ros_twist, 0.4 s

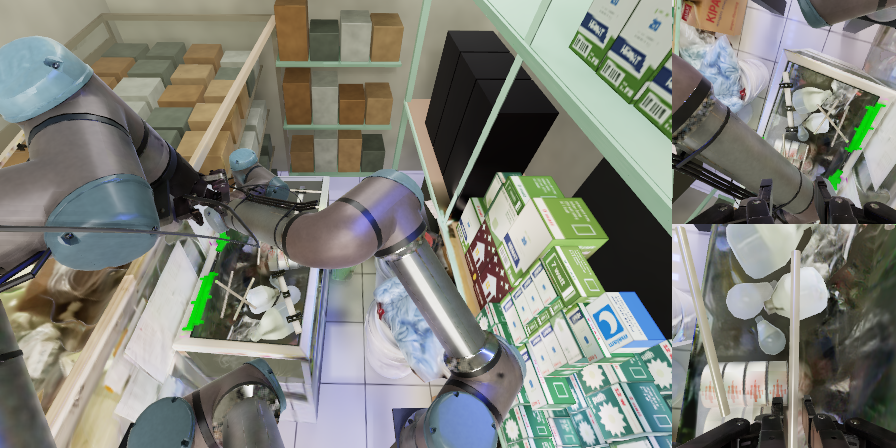R 636 206 14, 0 0 -100, -8 100 0, 18. L 279 172 483, 37 -13 -92, -24 94 -24, 36. Camera -110 -31 894, 66 -2 -75, -2 -100 1

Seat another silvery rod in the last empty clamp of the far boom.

right_twist: {linear: {x: -0.002, y: 0.001, z: 0.000}, angular: {x: 0.00, y: 0.00, z: 0.00}}
right_gripper: {position: 0.018}
left_twist: {linear: {x: 0.000, y: 0.000, z: 0.000}, angular: {x: 0.00, y: 0.00, z: 0.00}}
left_gripper: {position: 0.036}
